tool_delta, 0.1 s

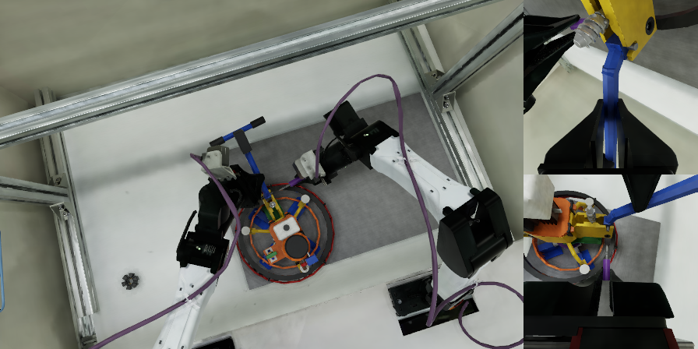R 95 869 157, -76 54 -37, -48 -8 87, 13. L -12 810 150, 37 48 79, -81 59 2, 14. Camera 956, 0 98 19, 100 0 0

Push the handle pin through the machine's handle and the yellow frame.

R500501501499500499487 L500500500500500500486
